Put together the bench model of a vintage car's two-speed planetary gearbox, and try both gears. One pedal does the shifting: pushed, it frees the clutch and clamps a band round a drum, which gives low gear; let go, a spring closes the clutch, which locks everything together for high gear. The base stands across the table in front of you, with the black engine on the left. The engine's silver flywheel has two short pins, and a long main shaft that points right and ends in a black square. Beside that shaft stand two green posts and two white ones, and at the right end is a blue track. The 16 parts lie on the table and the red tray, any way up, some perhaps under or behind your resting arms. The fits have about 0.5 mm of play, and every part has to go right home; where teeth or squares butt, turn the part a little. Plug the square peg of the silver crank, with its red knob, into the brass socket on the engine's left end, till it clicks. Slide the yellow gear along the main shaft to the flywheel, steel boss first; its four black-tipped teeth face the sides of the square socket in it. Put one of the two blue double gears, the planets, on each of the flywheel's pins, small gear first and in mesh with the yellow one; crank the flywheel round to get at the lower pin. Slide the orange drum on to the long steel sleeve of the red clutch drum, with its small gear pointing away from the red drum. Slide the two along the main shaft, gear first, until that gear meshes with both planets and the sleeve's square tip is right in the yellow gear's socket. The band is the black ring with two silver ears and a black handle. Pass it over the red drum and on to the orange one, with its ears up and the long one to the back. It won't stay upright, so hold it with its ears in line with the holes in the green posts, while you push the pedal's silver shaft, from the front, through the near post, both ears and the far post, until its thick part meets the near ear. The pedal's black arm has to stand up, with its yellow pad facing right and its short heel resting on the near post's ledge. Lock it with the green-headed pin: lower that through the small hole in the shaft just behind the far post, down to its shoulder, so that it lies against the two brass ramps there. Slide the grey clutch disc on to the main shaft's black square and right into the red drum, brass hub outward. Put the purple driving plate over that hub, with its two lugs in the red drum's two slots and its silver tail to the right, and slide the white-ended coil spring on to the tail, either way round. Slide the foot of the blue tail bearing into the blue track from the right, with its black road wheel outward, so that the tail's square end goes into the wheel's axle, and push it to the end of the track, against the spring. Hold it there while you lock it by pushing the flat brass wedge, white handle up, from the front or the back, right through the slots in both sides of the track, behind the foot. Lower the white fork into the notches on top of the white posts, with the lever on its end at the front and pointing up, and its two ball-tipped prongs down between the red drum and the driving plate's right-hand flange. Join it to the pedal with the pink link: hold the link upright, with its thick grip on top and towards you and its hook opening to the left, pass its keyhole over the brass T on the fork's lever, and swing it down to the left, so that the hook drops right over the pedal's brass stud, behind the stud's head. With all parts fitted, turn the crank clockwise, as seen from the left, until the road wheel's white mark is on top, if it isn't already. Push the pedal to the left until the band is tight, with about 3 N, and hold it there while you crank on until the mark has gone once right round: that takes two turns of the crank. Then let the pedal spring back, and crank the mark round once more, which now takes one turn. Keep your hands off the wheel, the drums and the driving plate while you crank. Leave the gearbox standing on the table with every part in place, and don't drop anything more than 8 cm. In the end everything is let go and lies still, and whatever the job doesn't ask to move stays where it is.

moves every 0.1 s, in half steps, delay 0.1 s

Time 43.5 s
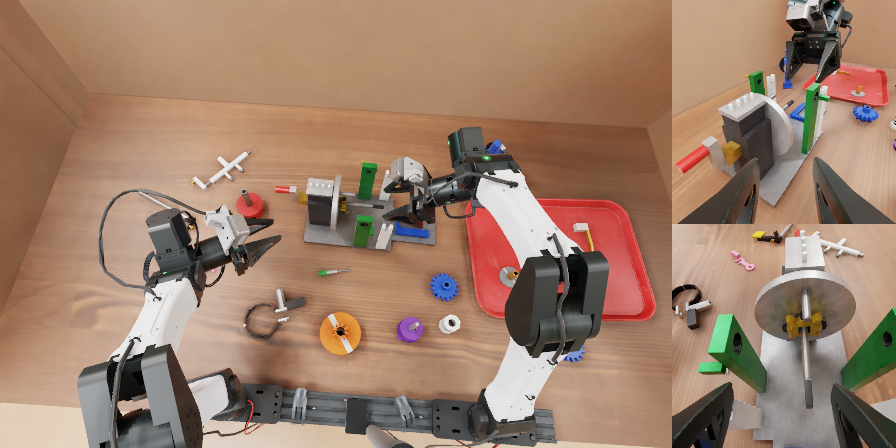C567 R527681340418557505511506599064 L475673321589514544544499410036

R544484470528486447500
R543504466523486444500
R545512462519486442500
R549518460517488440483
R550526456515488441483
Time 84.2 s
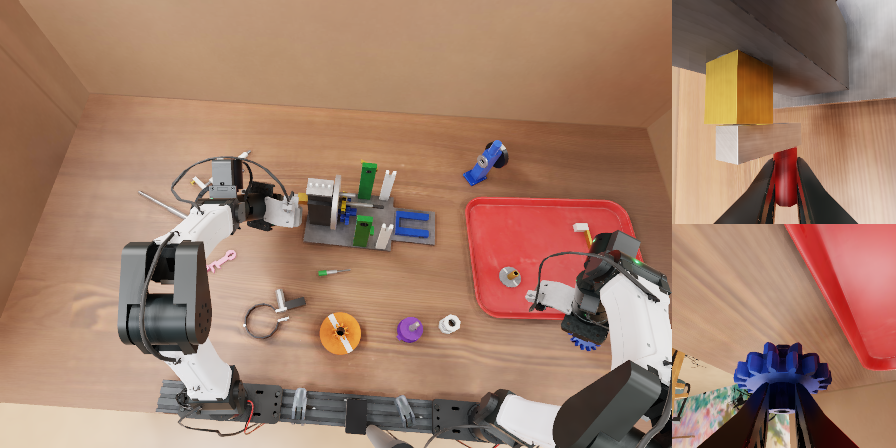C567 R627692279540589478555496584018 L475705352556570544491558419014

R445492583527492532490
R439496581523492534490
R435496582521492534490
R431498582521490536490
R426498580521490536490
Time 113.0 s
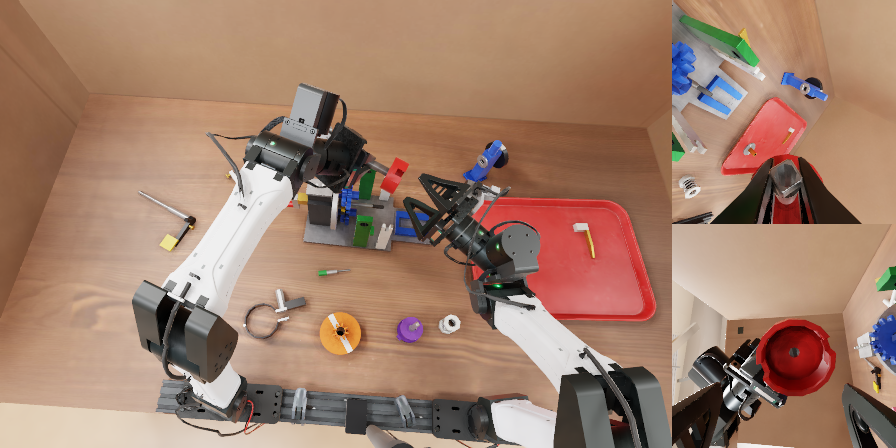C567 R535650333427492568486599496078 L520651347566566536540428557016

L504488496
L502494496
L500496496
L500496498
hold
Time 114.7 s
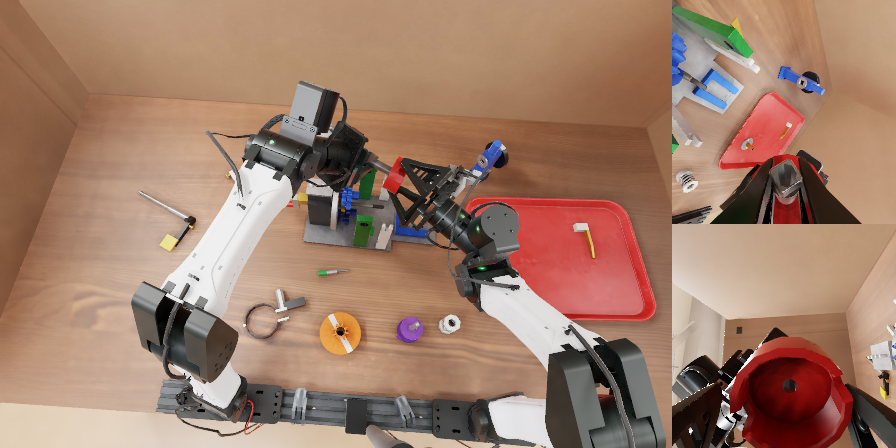C567 R527648339426492567486599496078 L520650347568564535540428556016

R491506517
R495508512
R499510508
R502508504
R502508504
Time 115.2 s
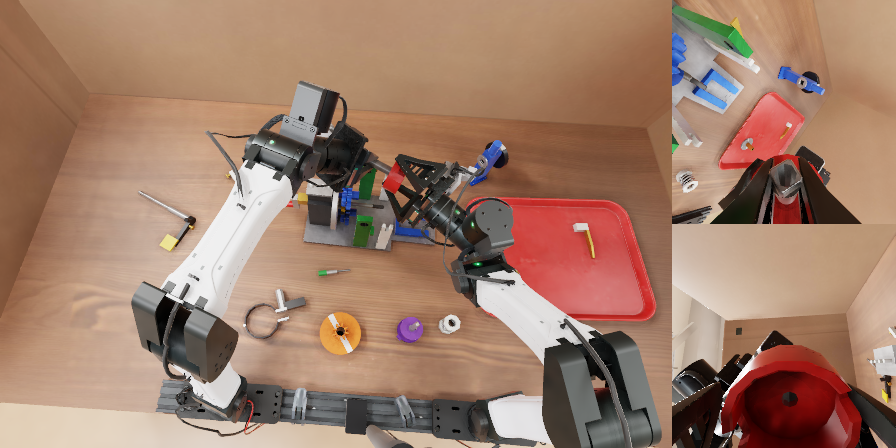C567 R525648341426492567486599496078 L520650347568564535540428556016

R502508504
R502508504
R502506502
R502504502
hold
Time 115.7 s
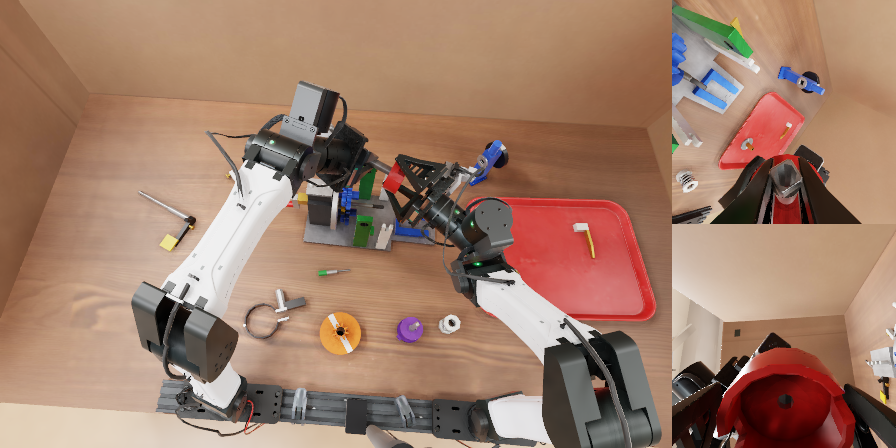C567 R526648341427493568487599496078 L520650347568564535540428556016

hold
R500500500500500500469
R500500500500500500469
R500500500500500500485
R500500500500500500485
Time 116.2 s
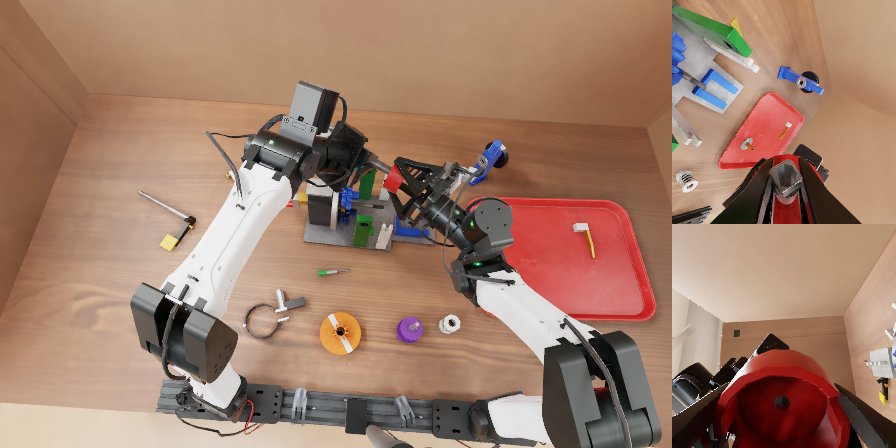C567 R526649341427493568487599496063 L520649346568564535539427556016

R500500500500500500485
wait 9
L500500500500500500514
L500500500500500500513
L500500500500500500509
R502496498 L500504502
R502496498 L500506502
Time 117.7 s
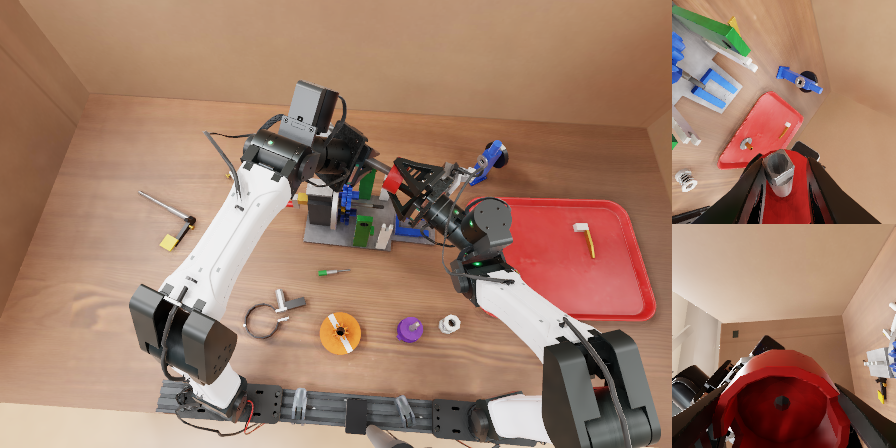C567 R526649342427494568487599495063 L520649346568564535539427556028

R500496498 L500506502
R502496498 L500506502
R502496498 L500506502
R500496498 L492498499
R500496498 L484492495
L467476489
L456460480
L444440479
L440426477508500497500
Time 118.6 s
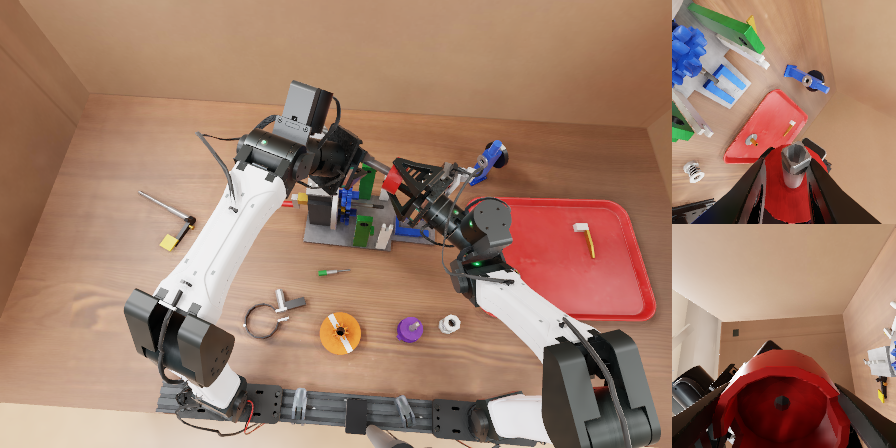C567 R525649341427494568487599495063 L517648343567566533540430559028

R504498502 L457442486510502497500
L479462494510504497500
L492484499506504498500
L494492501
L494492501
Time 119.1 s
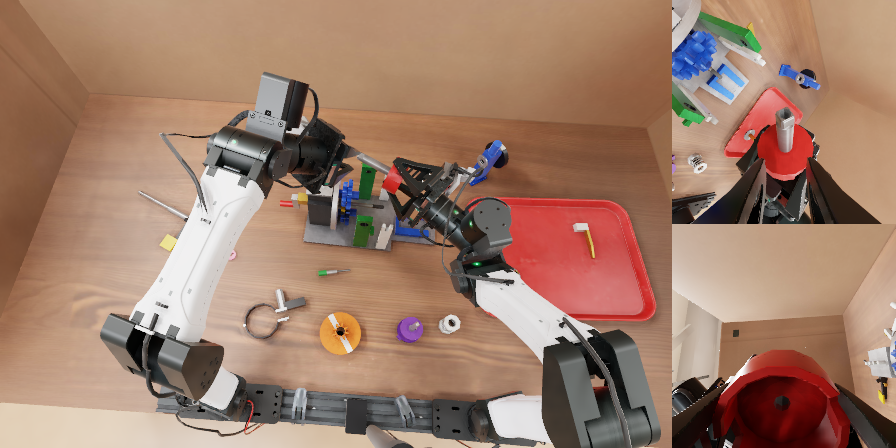C567 R525649342427494568487599495063 L511640341568565536539428557028

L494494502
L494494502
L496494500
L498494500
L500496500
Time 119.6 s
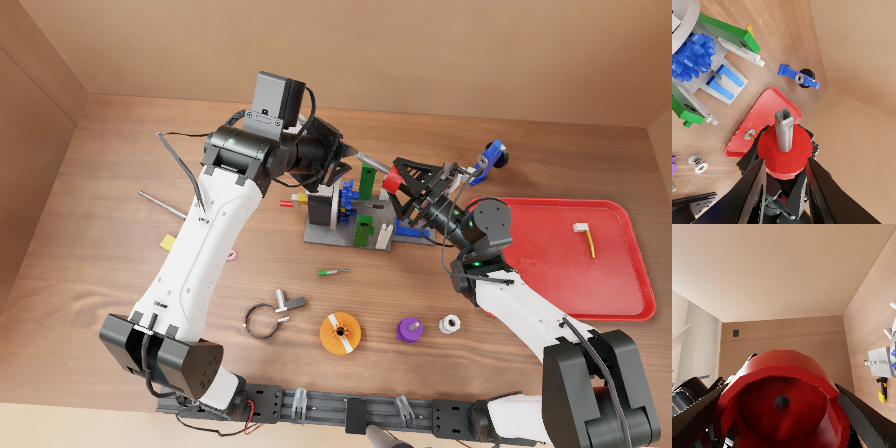C567 R525649342427494568487599495063 L510640341568564535539427556028

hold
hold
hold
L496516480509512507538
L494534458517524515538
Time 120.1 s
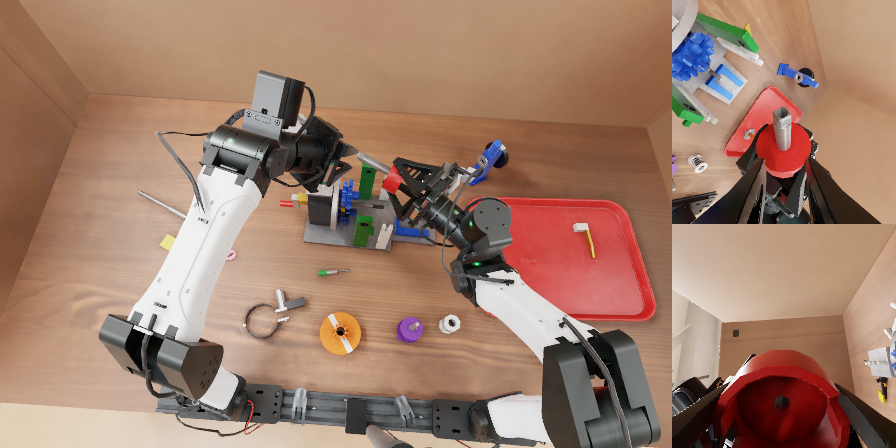C567 R525649342427494568487599495063 L510640341568564535539427556038

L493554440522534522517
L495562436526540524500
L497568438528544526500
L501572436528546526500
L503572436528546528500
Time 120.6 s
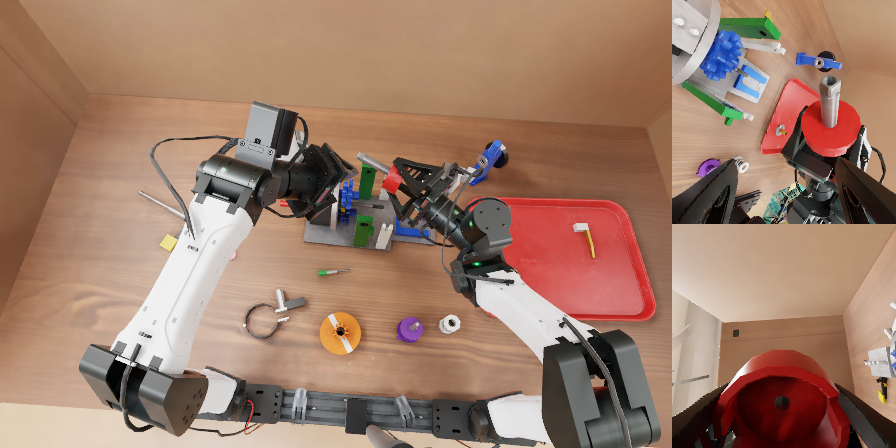C567 R525649342427494568487599495063 L507647330567567531557426536065

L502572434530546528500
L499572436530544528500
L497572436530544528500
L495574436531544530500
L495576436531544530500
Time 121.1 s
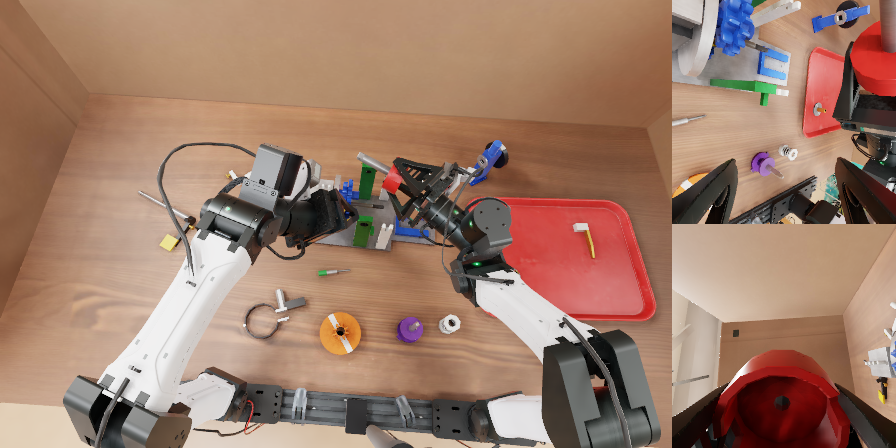C567 R525649342427494568487599495063 L507656318566570526571430507065

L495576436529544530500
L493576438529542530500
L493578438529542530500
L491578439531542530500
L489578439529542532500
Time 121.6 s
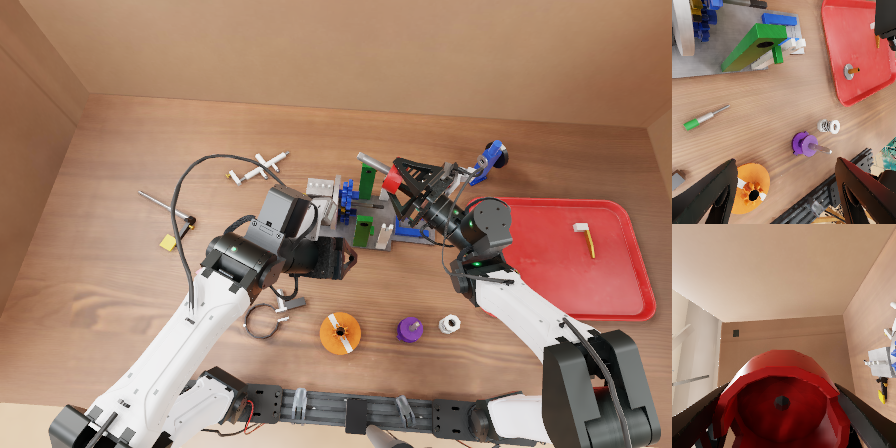C567 R525649341427494568487599495063 L506668304562576522578445471065

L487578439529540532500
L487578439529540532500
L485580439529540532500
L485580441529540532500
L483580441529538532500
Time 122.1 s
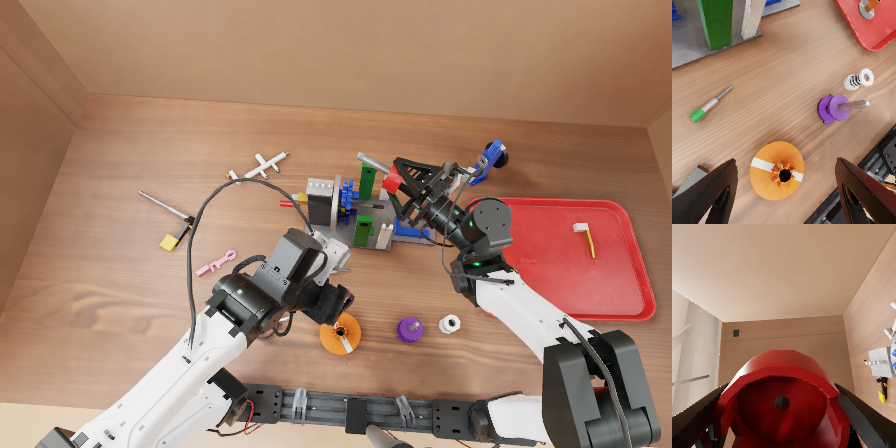C567 R525649341427494568487599495063 L505679290556580521572465441065

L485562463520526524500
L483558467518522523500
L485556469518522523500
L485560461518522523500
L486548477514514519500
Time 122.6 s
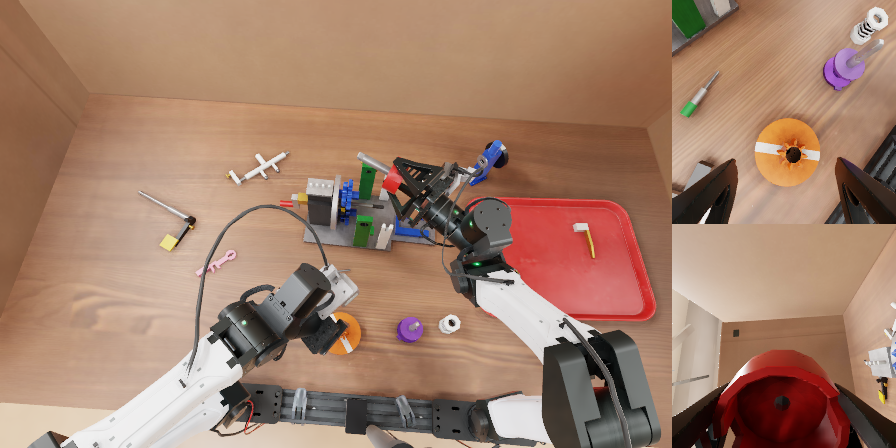C567 R525649341427494568487599495063 L504687282551583522562482423065

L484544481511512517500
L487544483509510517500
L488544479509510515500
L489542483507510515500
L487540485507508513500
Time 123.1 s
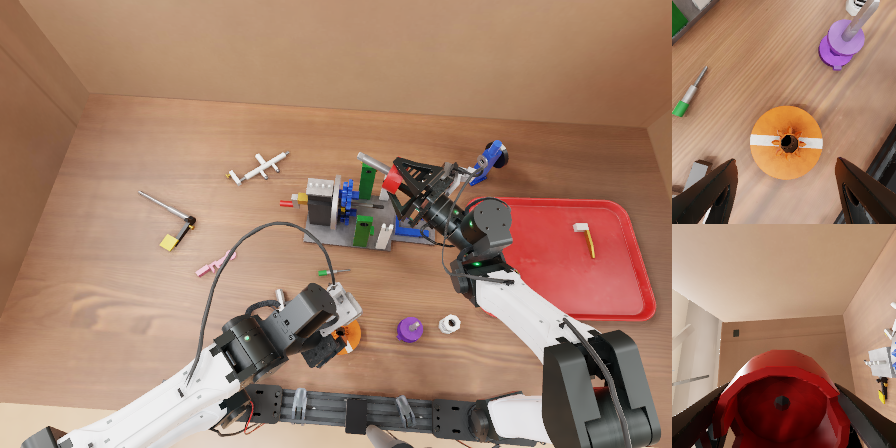C567 R525649341427494568487599495063 L503690278549584523555491417065

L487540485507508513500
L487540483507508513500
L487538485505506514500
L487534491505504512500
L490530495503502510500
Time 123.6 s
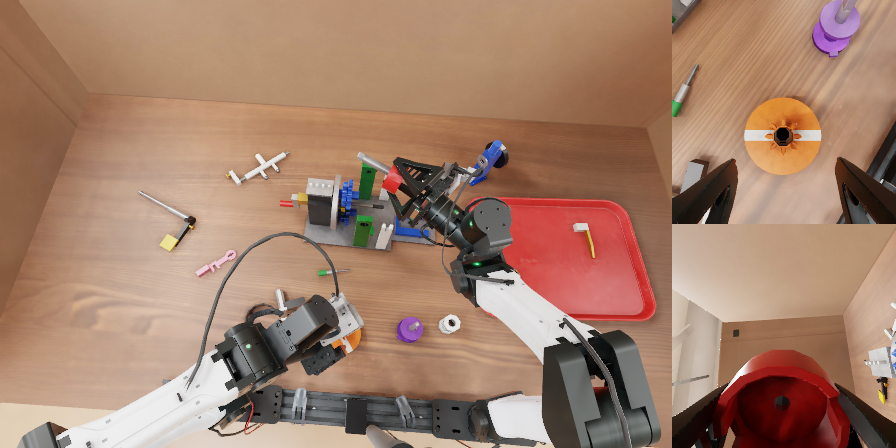C567 R525649341427494568487599495063 L503693275547585524550497413065

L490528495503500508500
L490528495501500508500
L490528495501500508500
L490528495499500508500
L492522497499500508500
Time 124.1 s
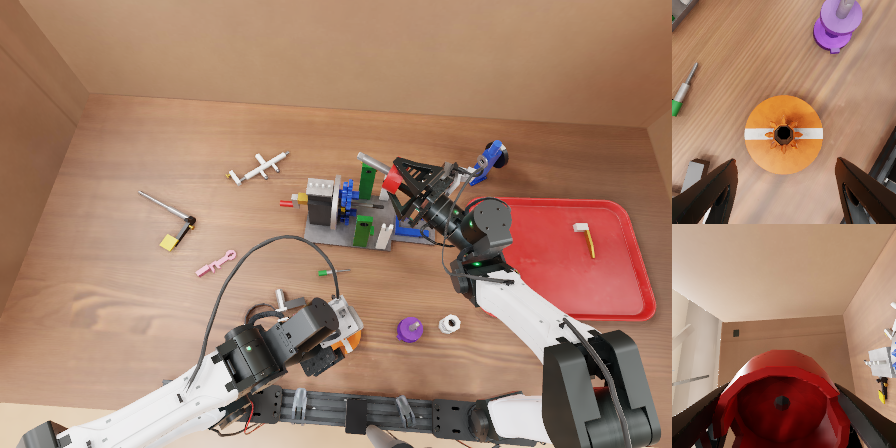C567 R525649341427494568487599495063 L502694275546585524549498413065

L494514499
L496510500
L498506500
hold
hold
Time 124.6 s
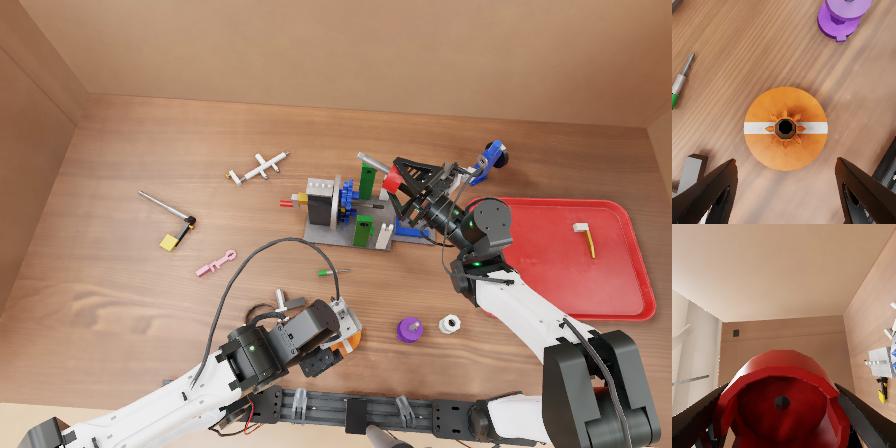C567 R525649341427494568487599495063 L501696274543587524550499413065

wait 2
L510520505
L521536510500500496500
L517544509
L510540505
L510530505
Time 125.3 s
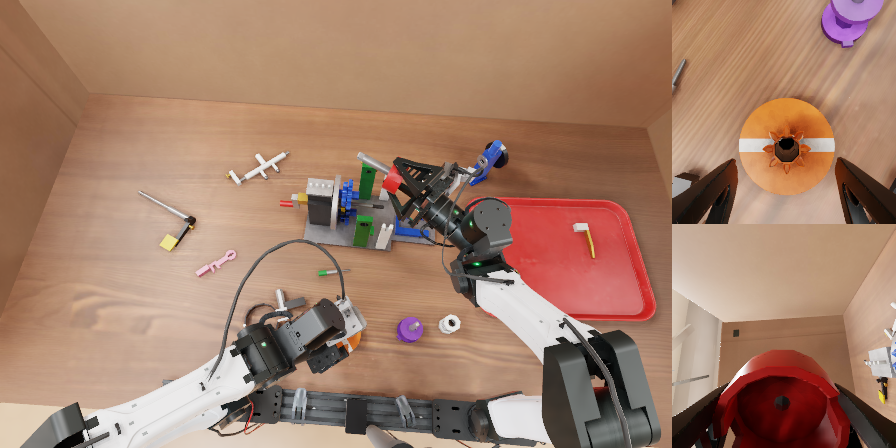C567 R525649341427494568487599495063 L504702276545586525549500413065

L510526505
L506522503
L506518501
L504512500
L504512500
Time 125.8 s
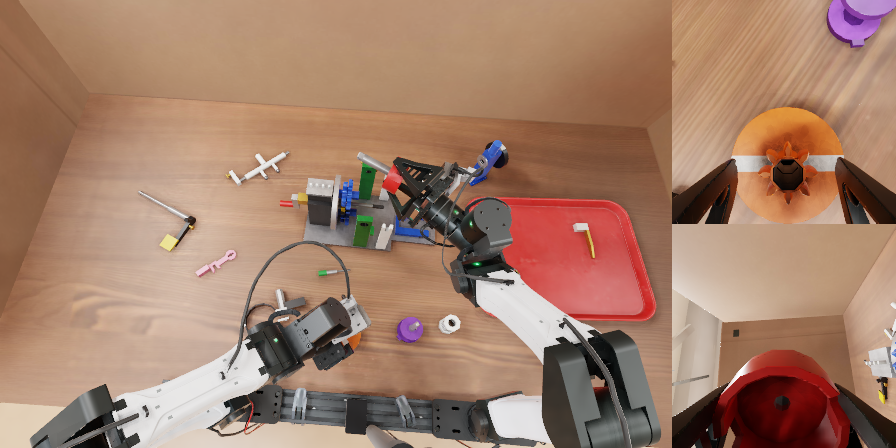C567 R525649341427494568487599495063 L507706278545586525549500413065

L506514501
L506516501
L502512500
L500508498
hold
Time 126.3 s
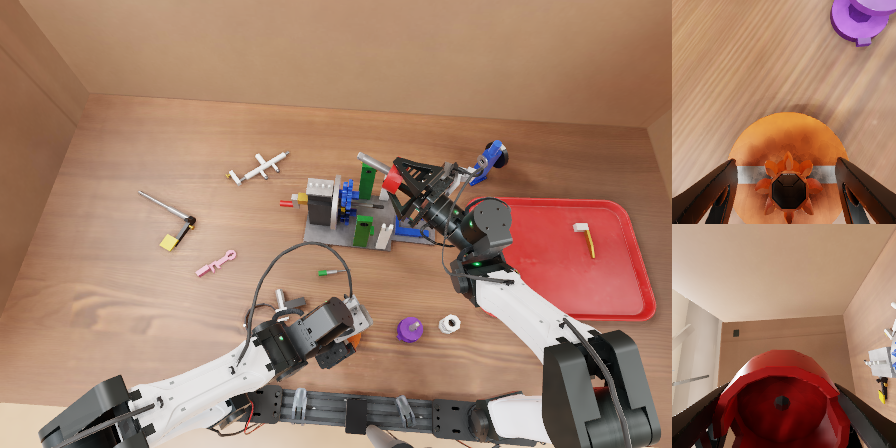C567 R525649341427494568487599495063 L508709278544586525549500413065

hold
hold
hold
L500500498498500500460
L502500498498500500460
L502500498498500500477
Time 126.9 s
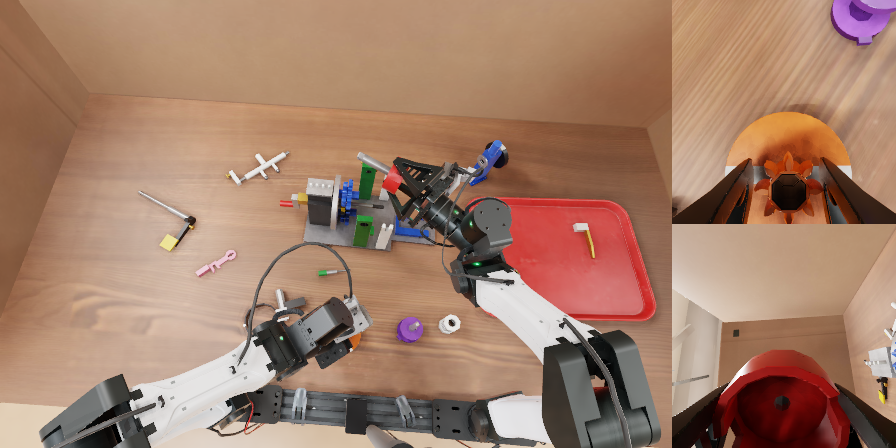C567 R525649341427494568487599495063 L508709278544586525549499413040

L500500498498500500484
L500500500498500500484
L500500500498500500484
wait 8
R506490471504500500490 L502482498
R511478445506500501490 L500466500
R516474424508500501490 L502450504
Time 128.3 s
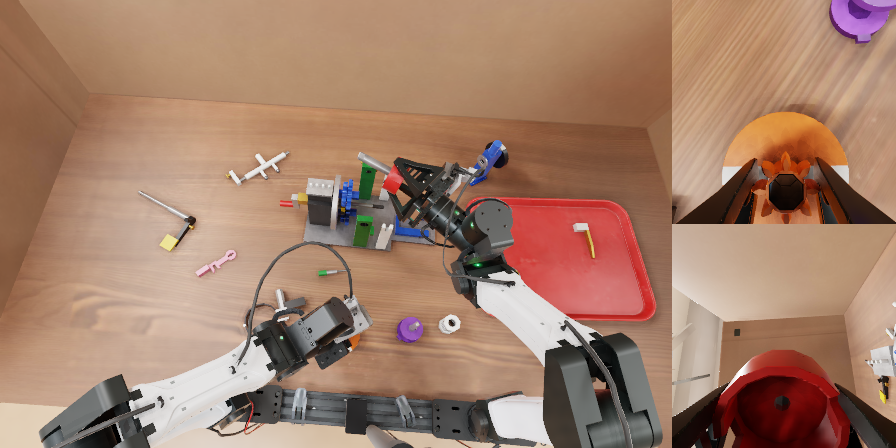C567 R526647339427492568487599497063 L507709278543587523549499413037

R517486418508500501490 L509426513501496492490
R519506418506498501490 L516402527501490486490
R519518420504498500490 L521388534500488482490
R516534422500492500490 L519408539494482480490
R516546424496488498490 L517430539488478479490
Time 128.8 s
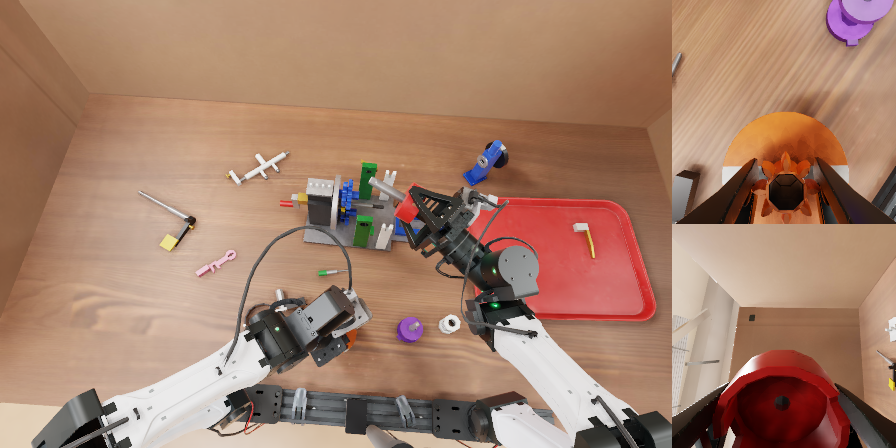C567 R530641322427484566484599507063 L505699278540590519552495415037

R514558429492486497490 L511450535484476481490
R507576465484482495490 L509458533480474482490
R500588500477478494490 L509458535478474482490
R496596520471478494490 L511458533481476484490
R493594539467480495490 L513458531481478484490
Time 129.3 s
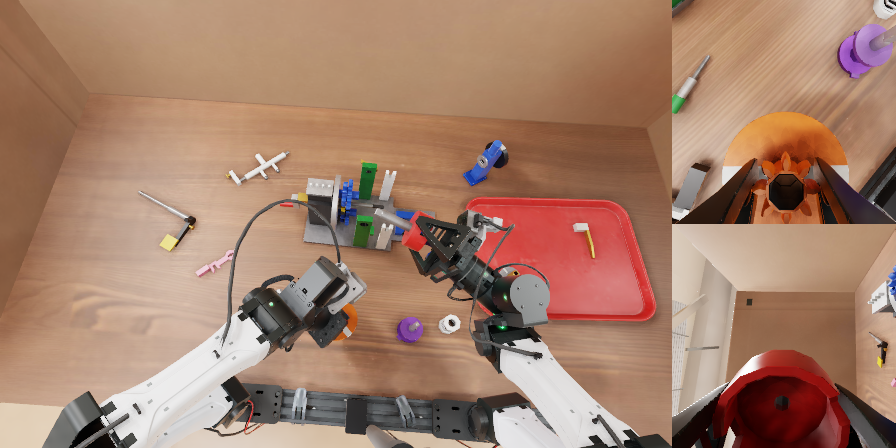C567 R532649314421486560485599503063 L505693284543589514564481426037

R490576551472484496490 L511458531481476484490
R491562565476486496490 L511458535480476482490
R494534547486490499490 L509454539476472482490
R498518524492494499490 L510452543472468480490
R499510506496496500490 L510450547470464478490
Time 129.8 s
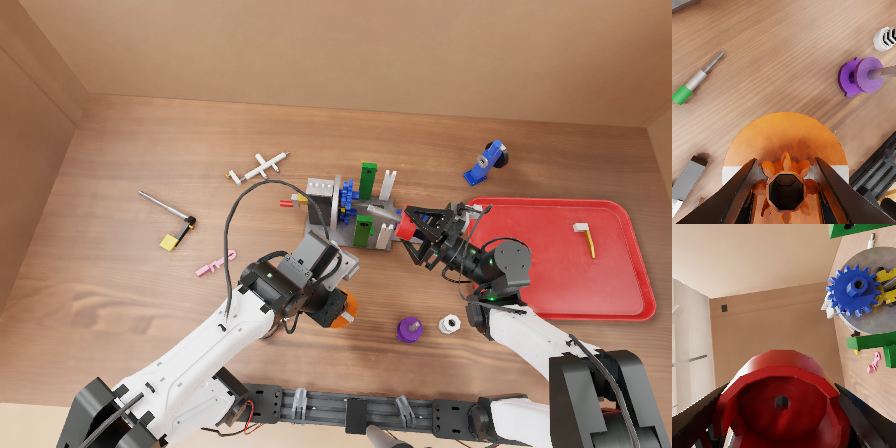C567 R531661323417497555488598487063 L505690290545589506574466442037

R501508506 L508450547470464478490
R501510508 L508450546468464479490
R501512508 L508448547468464479490
R501510508 L510448547468464479490
R502506504 L508450547470464480490
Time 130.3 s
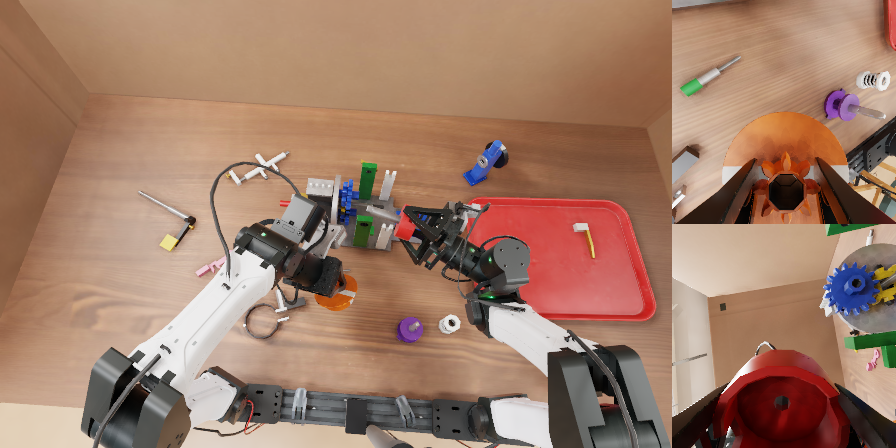C567 R531662323416498554488598485063 L504685298551586496581450470037

L508450547468462481490
L506450548468462481490
L506450548468462481490
L504450548468462481490
L504452548468462481490
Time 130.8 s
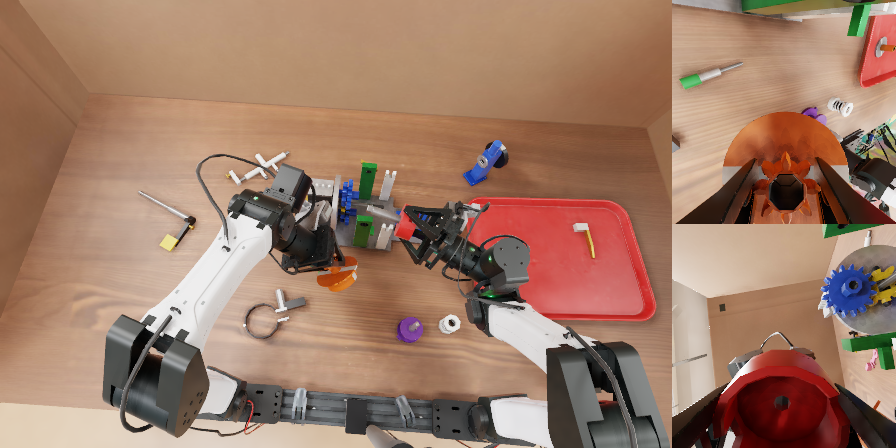C567 R531663324416498554488598485063 L504680306559580490581441503037

L504452550466462481490
L504452548466462481490
L504450548466462481490
L502450548466462481490
L502450548466460481490
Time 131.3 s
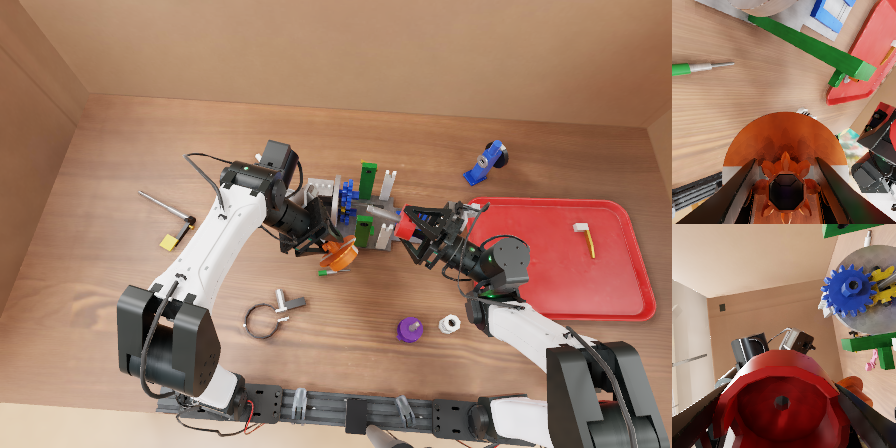C567 R531663324416498554488598485063 L503675315567573487572440535037

L500452548464460481490
L500450548464460481490
L500450548464460481490
L500450548462462481490
L500450546462462481490
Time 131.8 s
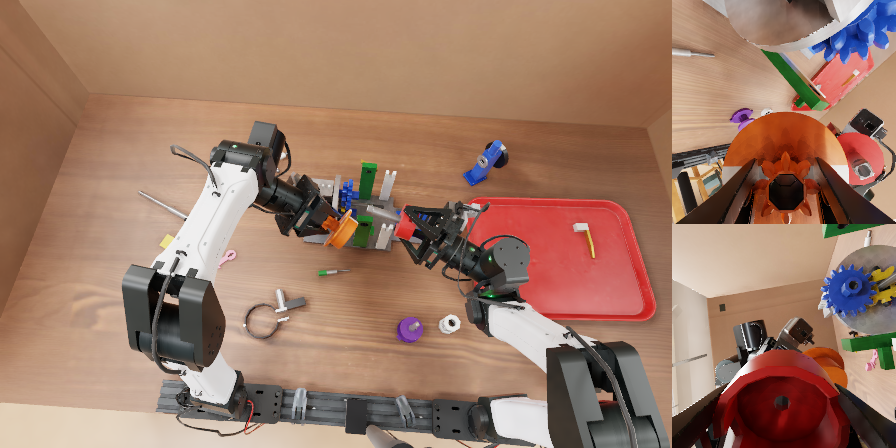C567 R531663324416498554488598485063 L502669324576564489555446563037

L500454544464464483490
L499460532473470486490
L506462526477474486490
L512464521479478488490
L514466523483480487490
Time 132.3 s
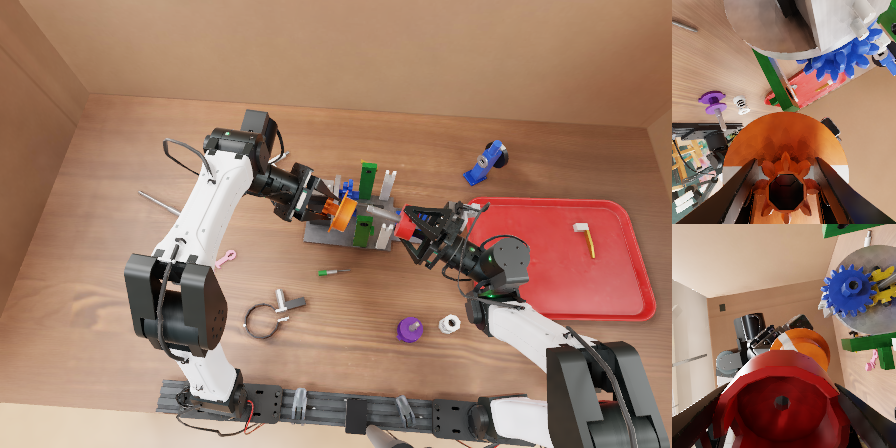C567 R531663324416498554488598485063 L502666330581558491539458582037

L512468521489484489490
L515472513493490491490
L519476506495494492490
L520478504499496494490
L524478500501498494490
